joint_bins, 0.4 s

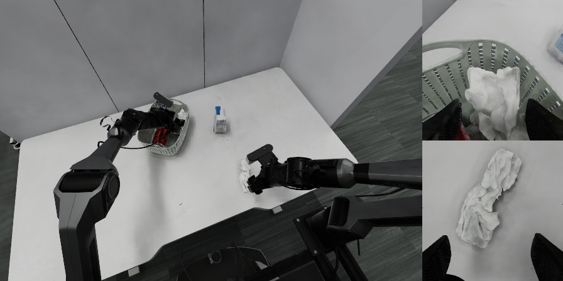R joints 43 74 -24 -25 27 49, 192 -187 79, 34 9 -94, 21 -98 -2, 67. L joints -21 140 -109 -57 37 86, 523 -4 69, 33 -67 -66, -89 -46 3, 55. Camera 33 39 717, 47 -17 -87, -35 -94 0

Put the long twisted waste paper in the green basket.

136 131 114 127 146 153 172 132 104 145 141 129 113 142
